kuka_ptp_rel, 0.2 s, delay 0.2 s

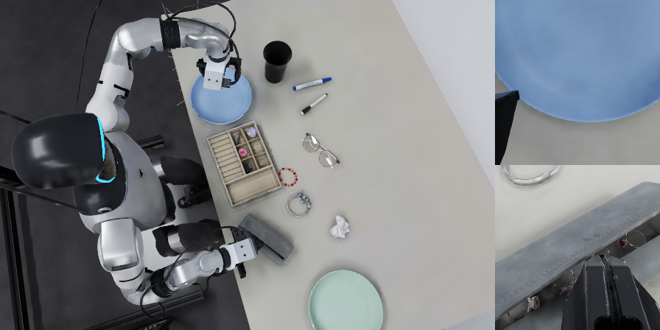R joints 12 -26 -14 -44 37 64 -4, 276 -210 55, 84 7 -54, 8 -100 0, 0. L joints -94 77 -100 22 -16 -20 -81, 290 268 113, -1 1 -100, -91 41 1, 83. Camera 241 -213 913, 7 25 -97, 97 -26 0

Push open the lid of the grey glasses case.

R: PTP_REL {A1 -7.60, A2 0.14, A3 -0.36, A4 1.37, A5 2.64, A6 9.41, A7 -2.83}
R: GRIP(24.0)
L: GRIP(83.0)
